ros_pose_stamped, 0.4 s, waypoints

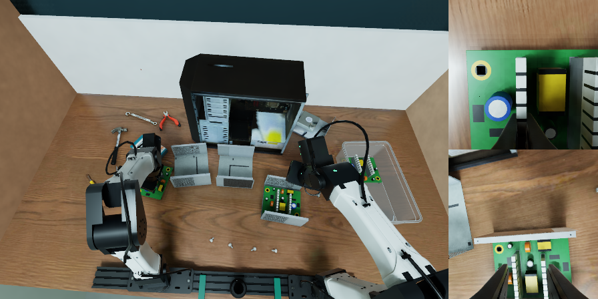R 320 -170 176, 42 2 -91, -22 -97 -12, 28. L 317 355 52, 5 34 -94, 98 -19 -2, 6. Camera 6 48 870, 50 3 -87, 6 -100 0
right_pose: {position: {x: 0.3198, y: -0.1704, z: 0.1760}, orientation: {x: -0.969, y: 0.120, z: -0.213, w: 0.036}}
right_gripper: {position: 0.0284}
left_pose: {position: {x: 0.3174, y: 0.3554, z: 0.0519}, orientation: {x: -0.761, y: -0.625, z: -0.129, w: 0.118}}
left_gripper: {position: 0.0062}

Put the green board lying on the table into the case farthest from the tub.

right_pose: {position: {x: 0.3198, y: -0.1704, z: 0.1761}, orientation: {x: -0.969, y: 0.121, z: -0.213, w: 0.036}}
right_gripper: {position: 0.0294}
left_pose: {position: {x: 0.3259, y: 0.3772, z: 0.1271}, orientation: {x: -0.769, y: -0.614, z: -0.140, w: 0.113}}
left_gripper: {position: 0.0000}
